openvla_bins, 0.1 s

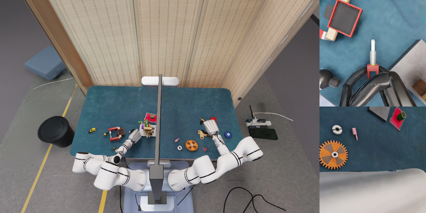R 309 153 1203, -58 19 79, -22 -97 7, 34, tips -25 94 124, -43 121 147, -35 73 84, -48 74 69, -61 80 56. L -216 246 1342, -13 41 90, 76 -54 36, 22, tips 26 92 113, 52 116 136, 44 73 82, 57 75 69, 70 80 55. Camera 1303, 1 -54 -84

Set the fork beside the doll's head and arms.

128 128 128 128 128 128 97 128 128 128 128 128 128 128 128 128 128 128 128 128 128 128 126 126 131 129 126 125 0 128 128 128 128 128 128 128 128 128 128 128 128 128 128 128
